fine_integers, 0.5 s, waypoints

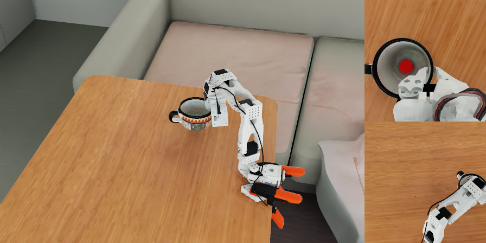R 157 -199 83, 15 -21 -97, -91 -40 -6, 8. Camera 36 740 868, 16 -73 -66, -98 -21 0
15713,-19937,8317,25284,-16618,3745,848

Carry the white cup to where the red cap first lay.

19310,-15920,8799,25742,-16647,4276,0
